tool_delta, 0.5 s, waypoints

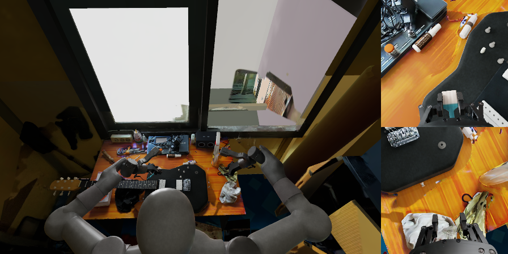R 217 1012 591, -48 87 16, 31 0 95, 36. L -208 1060 636, 45 77 46, 72 -1 -70, 24. Camera 1165, 0 73 69, 100 0 0

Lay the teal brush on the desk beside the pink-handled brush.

R500500500500500500501 L452373507507501492476
